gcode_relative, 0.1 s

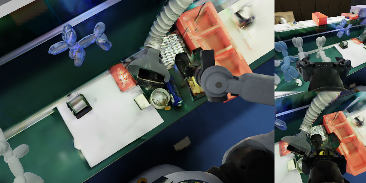R 375 -385 212, 48 -25 -84, -45 -89 0, 33. L 303 463 297, 75 -30 -59, -38 -93 0, 102. Camera 108 46 1233, 28 -18 -94, -55 -84 0

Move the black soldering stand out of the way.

T1 G91 G1 X-0.3 Y-0.1 Z-0.5 A0.0 B0.0 C0.0 S0.0
